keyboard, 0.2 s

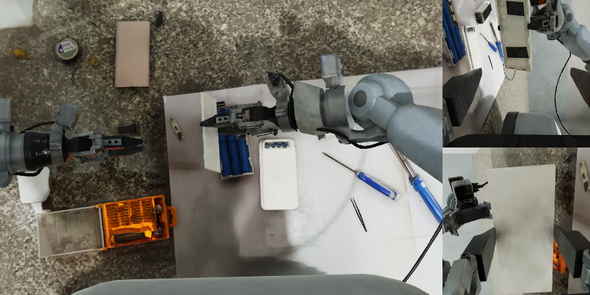R -16 1035 277, -92 40 -4, 39 92 3, 56. L -139 1013 239, 99 10 8, 11 -99 -8, 85. Camera 1191, 0 97 23, 100 0 0

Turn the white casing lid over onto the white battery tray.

R> d9 f9 w4 i1 l7 x40 L> a22 r6 w2 i2 q2 j4
